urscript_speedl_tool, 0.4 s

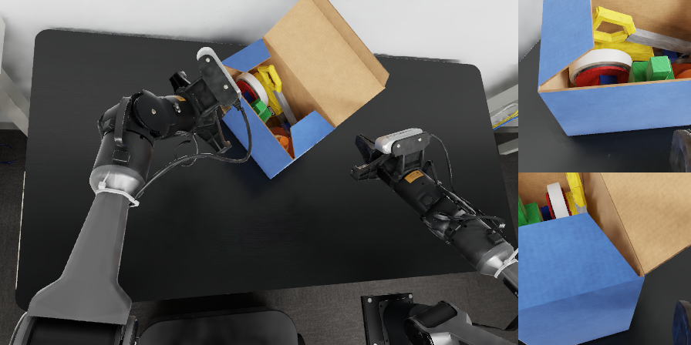R 372 644 246, -33 59 74, 92 4 39, 0. L 93 619 273, 60 68 42, 57 1 -82, 0. Camera 850, 24 94 25, 97 -25 0

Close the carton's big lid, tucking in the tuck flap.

speedl(in_tool([0.051, 0.121, 0.039, -0.35, -0.10, 0.92]), a=5) # right
rq_move(255) # right
speedl(in_tool([0.000, 0.000, 0.000, 0.00, 0.00, 0.00]), a=5) # left
rq_move(255) # left
